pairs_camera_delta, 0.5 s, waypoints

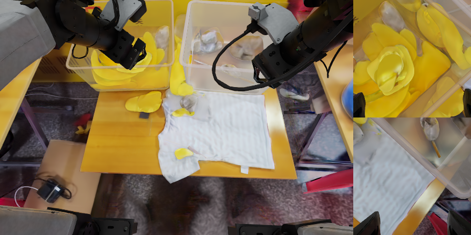R 199 -103 420, -3 12 99, 81 -58 9, 64. L -119 -182 485, 29 -18 94, 78 62 -12, 90. Camera 551, -2 -45 -89

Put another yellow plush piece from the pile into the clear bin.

R: position x=+0 y=+0 z=+0 rotation rx=-0.1 ry=+0.0 rz=+0.1 grip=+1 | L: position x=+21 y=+81 z=+10 rotation rx=+6.2 ry=+2.8 rz=-21.6 grip=+1
